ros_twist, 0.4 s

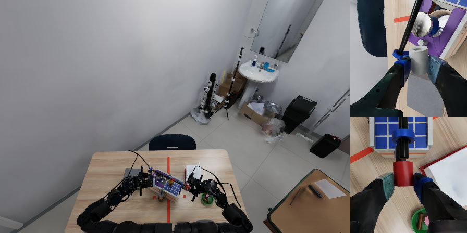R 280 -139 199, 28 53 -80, 89 -45 1, 22. L 330 115 250, 51 -46 -73, -81 4 -59, 20. Camera -86 -20 1222, 70 -3 -71, -3 -100 2

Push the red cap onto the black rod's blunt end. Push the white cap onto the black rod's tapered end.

right_twist: {linear: {x: 0.000, y: -0.002, z: 0.000}, angular: {x: -0.01, y: 0.00, z: 0.00}}
right_gripper: {position: 0.000}
left_twist: {linear: {x: 0.205, y: 0.094, z: -0.038}, angular: {x: 0.28, y: -0.18, z: -0.74}}
left_gripper: {position: 0.000}
